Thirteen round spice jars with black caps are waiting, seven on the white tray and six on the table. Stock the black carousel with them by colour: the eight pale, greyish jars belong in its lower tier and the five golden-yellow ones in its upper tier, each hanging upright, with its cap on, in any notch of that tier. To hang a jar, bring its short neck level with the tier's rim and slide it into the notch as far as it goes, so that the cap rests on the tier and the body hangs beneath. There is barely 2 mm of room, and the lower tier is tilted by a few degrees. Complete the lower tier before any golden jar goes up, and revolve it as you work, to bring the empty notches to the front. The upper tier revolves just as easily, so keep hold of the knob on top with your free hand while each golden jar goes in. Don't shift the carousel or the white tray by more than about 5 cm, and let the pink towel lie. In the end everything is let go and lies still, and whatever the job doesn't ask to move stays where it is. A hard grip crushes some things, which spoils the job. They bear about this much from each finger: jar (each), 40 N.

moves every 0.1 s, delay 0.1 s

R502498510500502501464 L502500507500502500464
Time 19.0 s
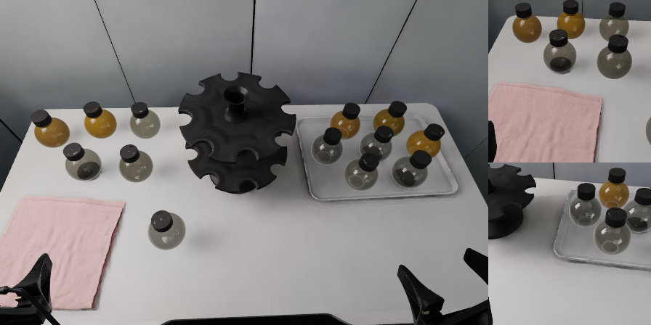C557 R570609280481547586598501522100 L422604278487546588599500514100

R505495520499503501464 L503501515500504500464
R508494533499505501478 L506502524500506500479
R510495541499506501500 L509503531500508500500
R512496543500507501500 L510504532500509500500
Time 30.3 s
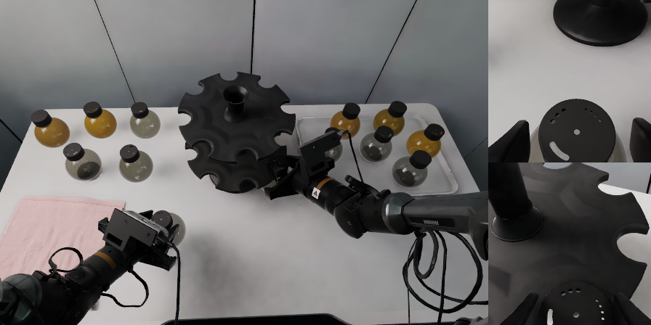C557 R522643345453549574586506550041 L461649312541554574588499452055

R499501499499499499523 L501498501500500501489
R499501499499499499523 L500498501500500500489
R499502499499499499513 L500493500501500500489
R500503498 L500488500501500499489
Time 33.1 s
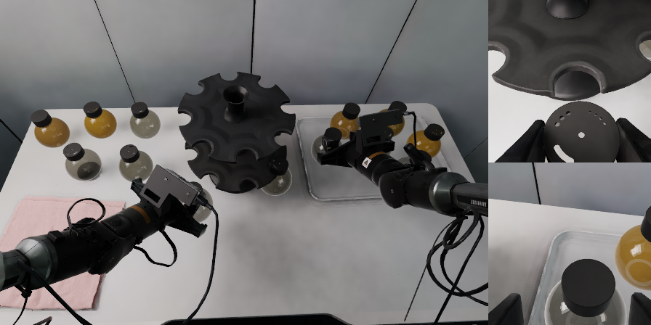C557 R558639359481552584598501522063 L477639324546558567581503442041

R505499503 L504499502
R504499503 L503499501
R504499503 L503499501
R504499503 L503500501
R503499502 L502500501
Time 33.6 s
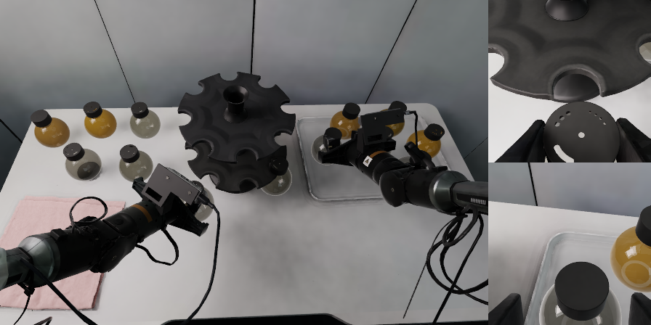C557 R558638360482551584598501521063 L478639325546558567581503442041

hold
hold
hold
hold
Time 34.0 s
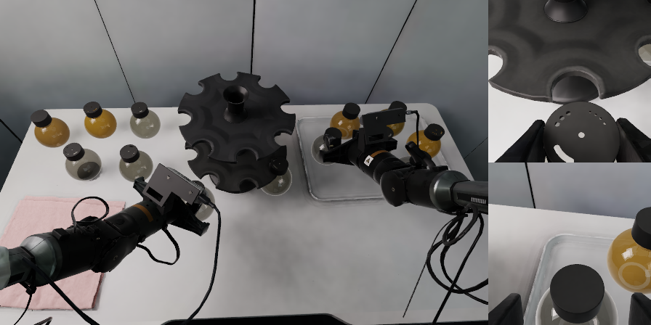C557 R559638360482551584598501520063 L478639325546558567581503442041

R499505506 L503500505501500500500
R498510511 L506500510502500499500
R498514515 L508500513503500499500
R497515516501500499500 L509500514503500498500
R497513514 L507500512
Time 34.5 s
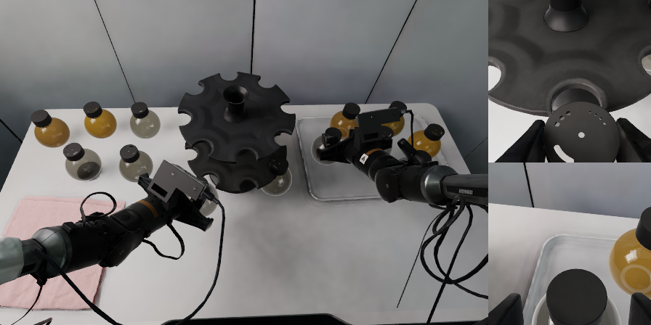C557 R558643365482551584598500520063 L481639328547556569581503442041

R498511512 L506500511
R498508509 L506499511
R499505506 L507498512
R499502503 L507497512
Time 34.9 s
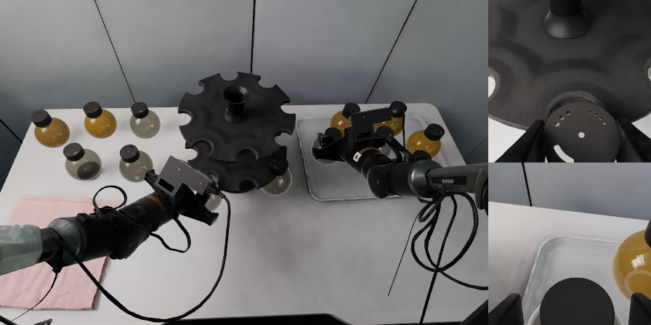C557 R557646368482550584598499521063 L482641331547556568581503442041

L507496512
R500500501500501501494 L506495512
R500500500500501501494 L506495511
R500500500500501501489 L503499508500500500500
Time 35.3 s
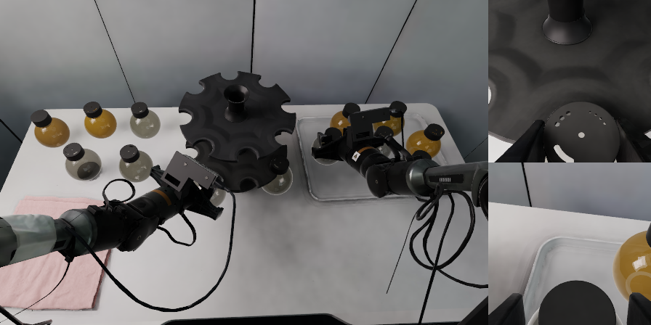C557 R557646369482550585598499521058 L484642334547556568581503442041

R500499500500501501489 L501503505499500501500
R500500500500500500489 L500503503
R499500500500500500489 L499502501
R499490499500500500489 L498501500500500500524
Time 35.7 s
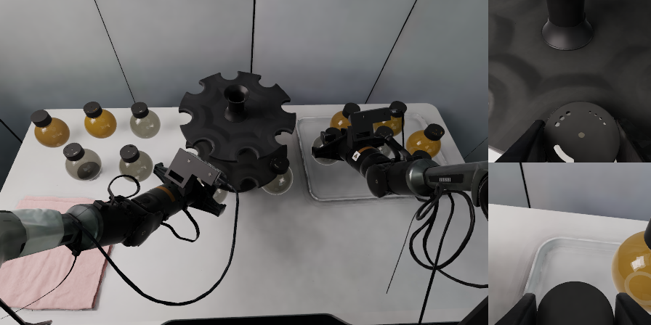C557 R558646369483550585598500520041 L485642335547557568581503442041

R500481499500500500489 L498501500500500500524
R498469493500499500489 L498501500499500500513
R495459488500498500494 L498502500
R494464487500498500494 L498502499
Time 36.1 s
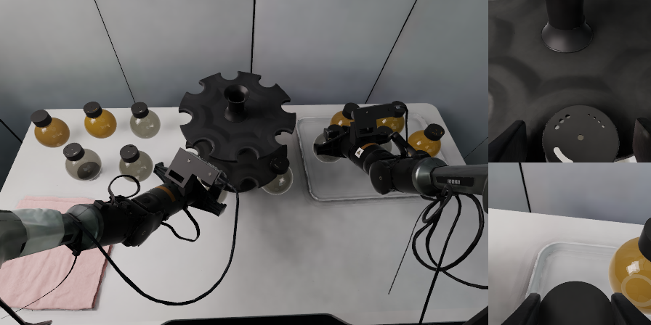C557 R558639367483550585598500520040 L485642336547556568581502442063

R490474477500496500494 L496499496
R487482468500495500505 L494495493
R484486459499494501500 L492491490
R488492470499495500500 L493492491
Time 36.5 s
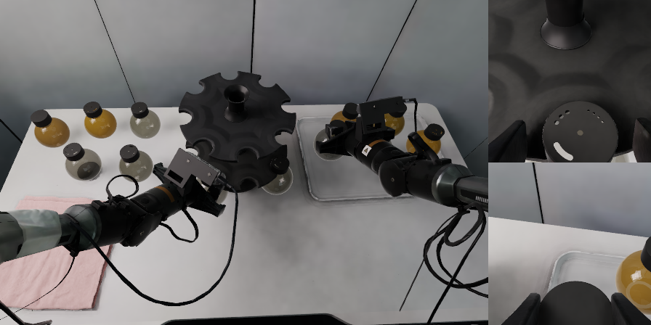C557 R554631359479549584597500524040 L484641334547557568581502442063

R488495469499495501500 L489489488500499501500
R487497464499494500500 L483485484
R484498457499493501500 L479481481500498501500
R488498468499494500500 L484487486
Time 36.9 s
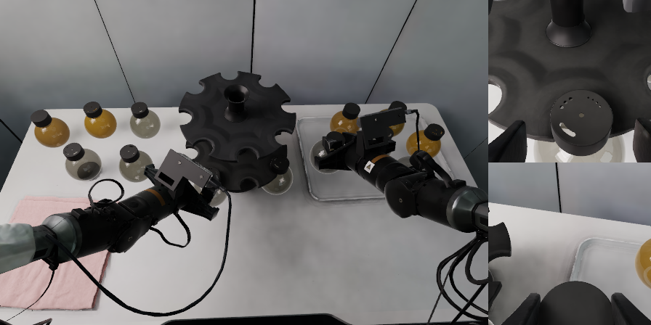C557 R550630348473549583595502530040 L480636330546557568582503442063

R487500469499493500500 L478493493500495500500
R484500465499492501500 L470497499500492499500
R480502458500490501500 L462497502500489498500
R486502469500493500500 L473497501501492498500
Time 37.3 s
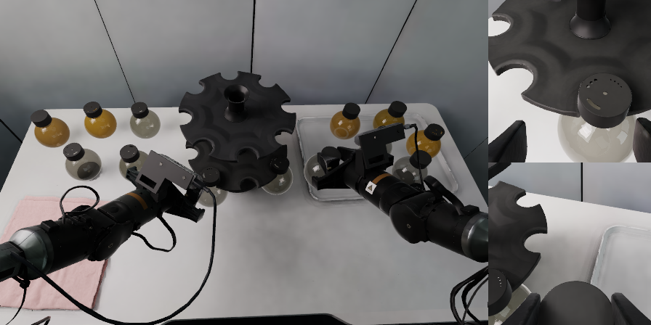C557 R545630338466550580593503537040 L472634330541557572586502449063

R483503471500492500500 L475499505501492498500
R479503470501490501500 L473500510502490498500
R474504465501488501500 L467501514503488498500
R482502475501491501500 L476501510502492499500
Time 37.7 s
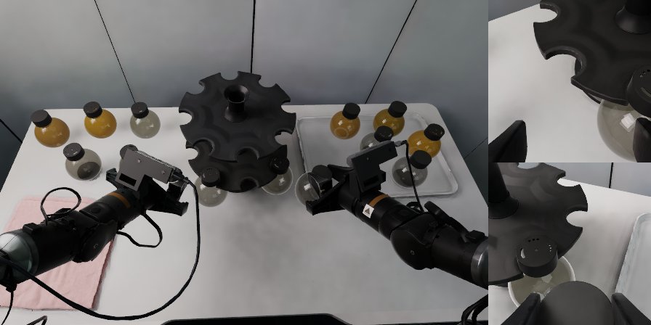C557 R539632328458550576588504547040 L463634333534555577591502459063

R478503479501490501500 L475504511502491499500
R472506479501489501500 L471506513501490499500
R465509476501486501500 L467508515502488498500
R462513481500486500500 L465508516502487498500
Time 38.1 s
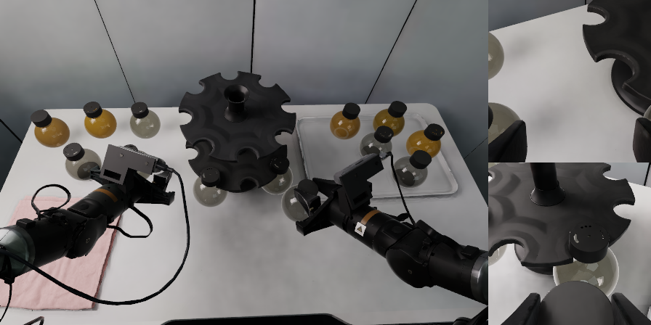C557 R530633321448549570582505557040 L453635337525553581595501469063

R462513488500488500500 L468508516502488498500
R463511493500490501500 L471507514501490499500
R469506497501492501500 L476504512501492499500
R474503501501494501500 L481502511501493499500
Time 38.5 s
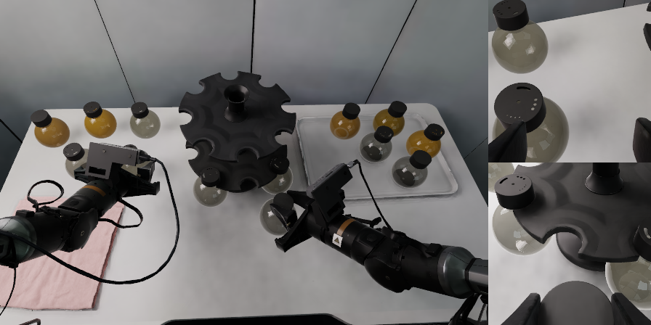C557 R519638318441549563575505566040 L443638342516552584598501481063

R478502503501496501500 L485501510502495499500
R481501503500497501500 L488501509502496499500
R484500503500497501500 L490500508502496499500
R487500502 L492500507501497500500
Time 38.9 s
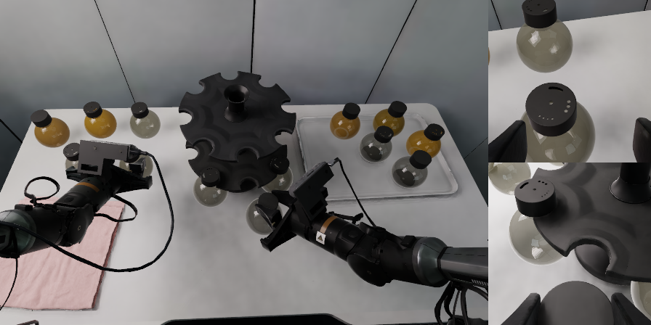C557 R513638319438549561573506568040 L439639344512551585599500486063

R489501502 L493499506
R489501501501497500500 L492500506501497500500
R489500502 L493501505
R490500502 L494501505
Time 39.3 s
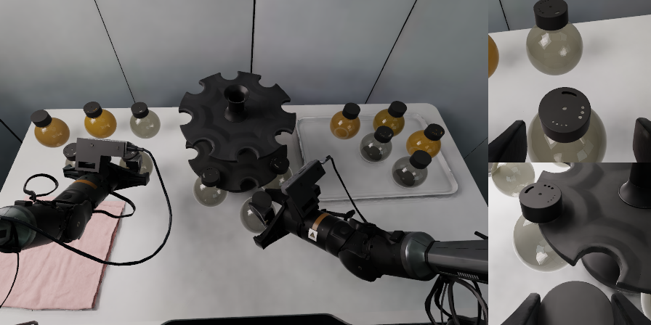C557 R510639320437549561572506569040 L437640346510551585599500488063

R492499500 L495499504
R495499499 L498498503
R497499499 L500498502
R497499499 L500498502
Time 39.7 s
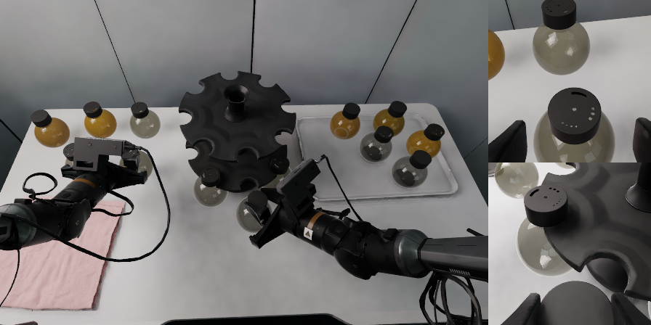C557 R508639320437549560571506570040 L436640347509551585599500489063

R497499499 L500498502
R498499499 L500498501
R498498500
hold
hold
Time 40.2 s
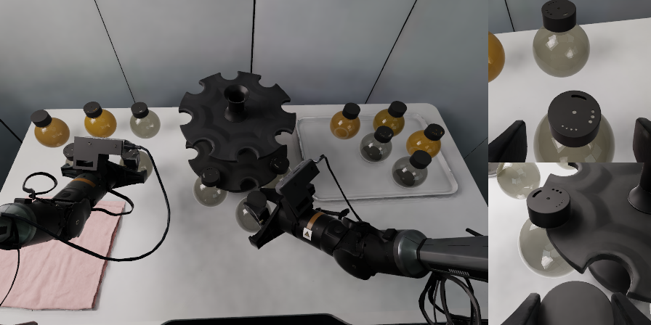C557 R508639320436548560571506570040 L436640347509551586599500489063

hold
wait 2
R500501506
R500501512501501501500
R499501516502502501500
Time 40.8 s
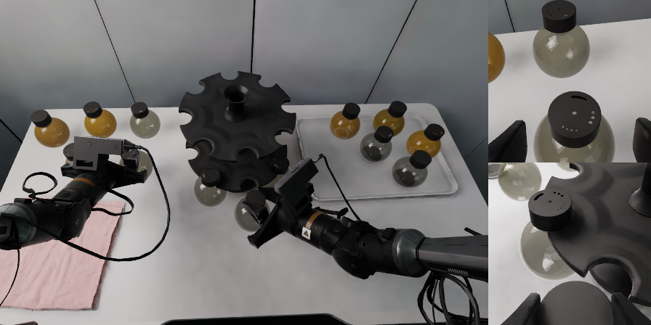C557 R507639321436548560570505571040 L436640347509550586599500489063

R500501519502503501500
R499500518502503501500
R499500516501503501500
R499500515
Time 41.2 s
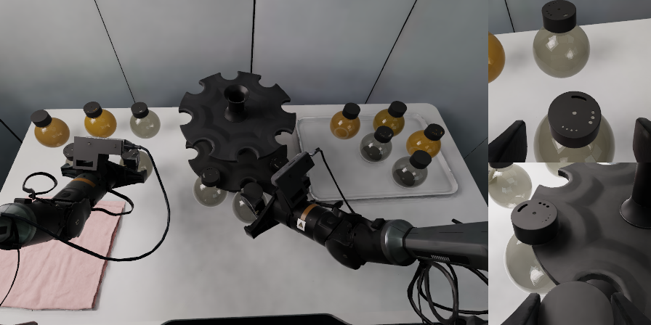C557 R506640326437547562572505569040 L436640347509550586599500489063

R500501515500503500500
R500501515500503500500
R500500515
R505499514500504501500
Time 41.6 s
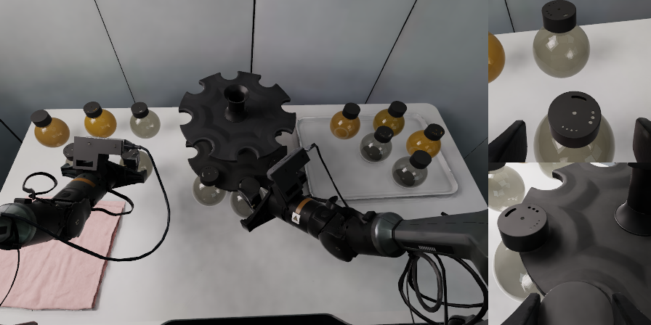C557 R505641330438547563573505568040 L436640347509550586599500489063

R509499513500504501500
R517499513500506501500
R524499515499508501500
R527500517499509501500 L500505506500499500500
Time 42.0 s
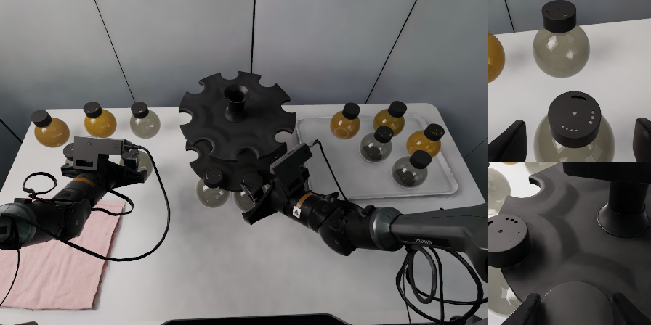C557 R508641334441547566576505565040 L436640347509550586599500489063

R529500517499510501500 L499509513501498500500
R528499519499510501500 L500513518
R527498521499510501500 L499513520
R525499524499509501500 L500511518
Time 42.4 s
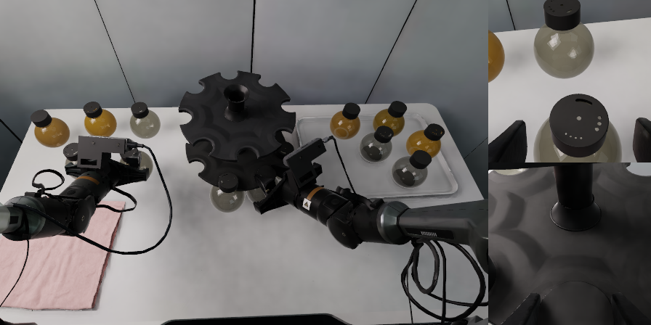C557 R516642339448548570582505557040 L435644351508550586600500491063

R523500526498509500500 L501510515
R519501527499508501500 L501507511
R515502526499507500500 L500505508
R511501521499505500500 L500502505
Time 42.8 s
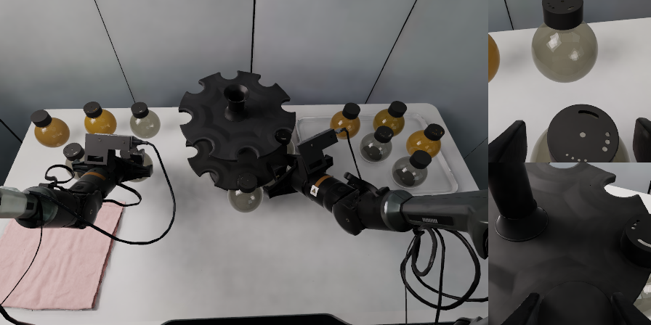C557 R523643347455549574587506549040 L435647355508550586600500491063

R508501517499504500500 L500501504
R504501509 L500500503500499500494
R502502503 L500499502500499500494
R502501501 L500499502500500500489
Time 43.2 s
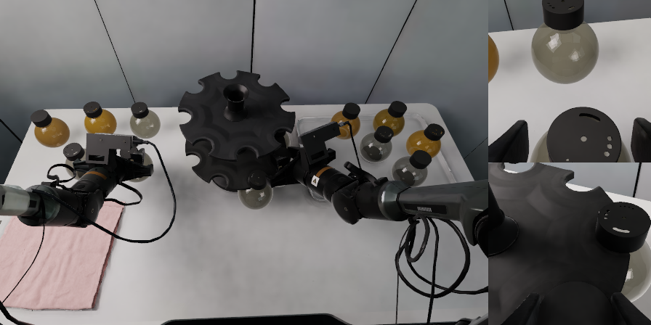C557 R524643351457550575588506547040 L435647355508550586600500491058

R502501501 L501500502500500500489
R502501501500500500524 L501500501500500500489
R502501501500500500524 L501500500500500500489
R502501501500500500514 L501496500500500500489
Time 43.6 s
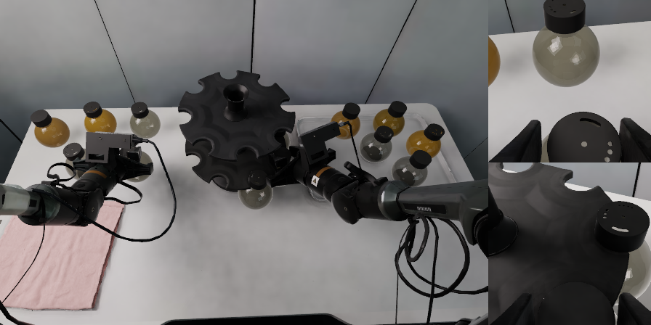C557 R524643351457550575588506546062 L435647356508549587600500491042

L500492500500500500489
R504496494 L500486499500500500489
R508490487 L500480499500500500494
R518483480500502500500 L501474500501500500494
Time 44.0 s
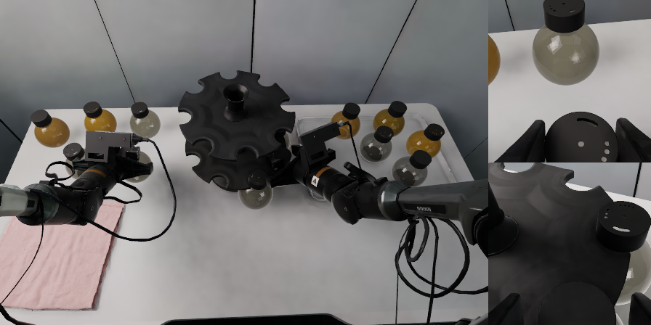C557 R525642350457549575588506547063 L435645355508551586600500491041

R526479476 L501472501501500500494
R525483479499503499500 L501477500501500500505
R532489488498506498500 L504476498501501500500
R538494495498508498500 L507474495501502500500
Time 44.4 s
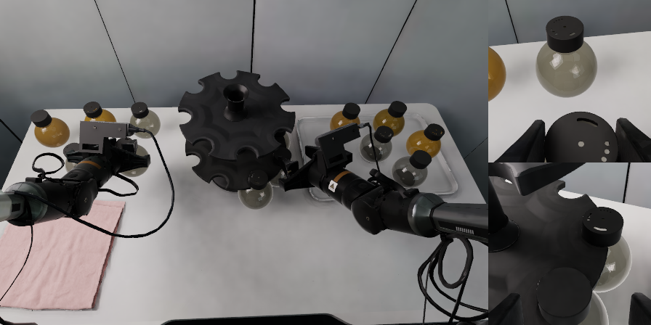C557 R532635345459548577589506544063 L436638355508551586600500491041

R542497499498510498500 L508473495
R544500503497511498500 L513481491501504501500
R544502505497511497500 L517489487500506501500
R543503506498511497500 L519494484500507501500
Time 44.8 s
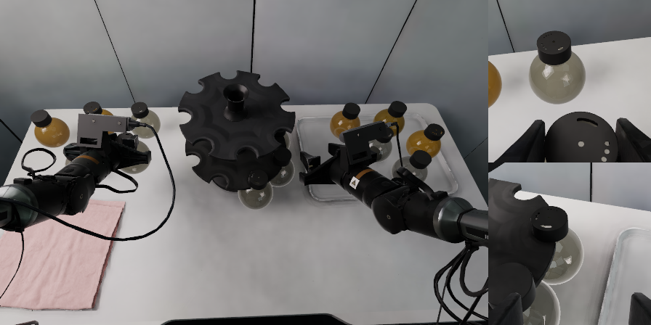C557 R546634347469550581595505532063 L440632353511551585599501487041

R542504508498511497500 L520501482499508502500
R543505509498511497500 L521506481499508502500
R542505509498511497500 L520507482499508502500
R542505511498511498500 L521506483500508502500
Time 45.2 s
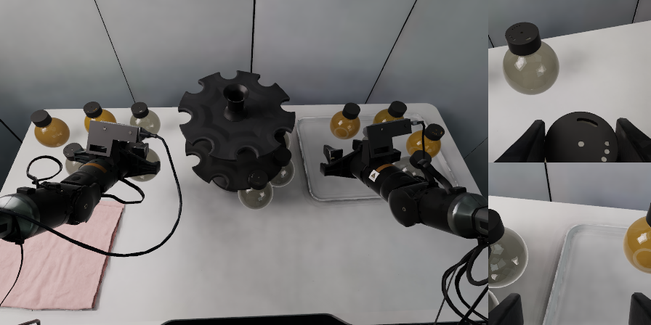C557 R559634351481551584598503520063 L446635348516554583598501480041

R542506512498511498500 L522504485501509502500
R540507512497511498500 L522503487502508501500
R539507512497510498500 L523501489502508501500
R537507511497509498500 L522500492502508501500
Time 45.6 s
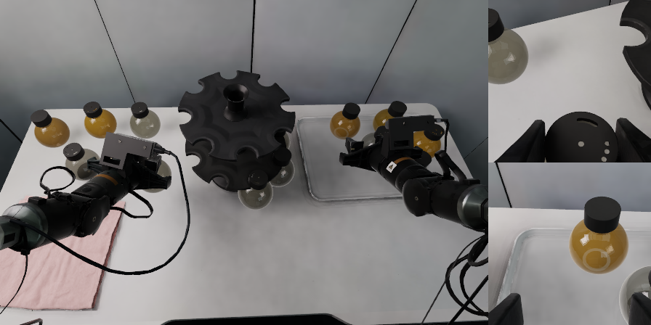C557 R572635356492551585600501508063 L454637343523555581596503471041

R534507510497509499500 L519500494501507501500
R527507507498507499500 L514501495501505500500
R521507506498505499500 L513501497501504500500
R518506505498504500500 L511501498501504500500
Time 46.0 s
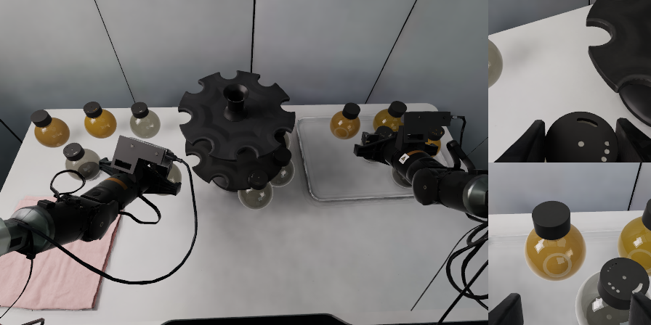C557 R582637359500552585600500500063 L459637342528554579594503465041

R516504505499504500500 L510500498501503500500
R513503503499503500500 L509498499
R511504502499503500500 L508498500501503500500
R510503503 L507497502
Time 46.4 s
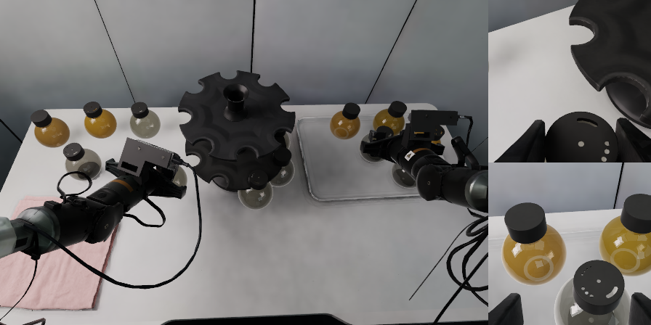C557 R586637361503553585600501496063 L462638341530555578593504462041

R510503503499502500500 L507498502
R510502503499503500500 L507498501501502500500
R508502502 L505499500
R505503500 L503499500
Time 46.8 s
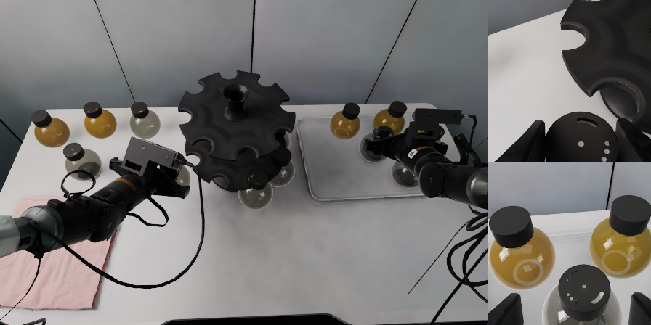C557 R588638362505553585600500494063 L463638341531554578592504461041

R504503499 L502499501
R502503499 L502498501
R502503499 L501498501
R502502499 L501498501
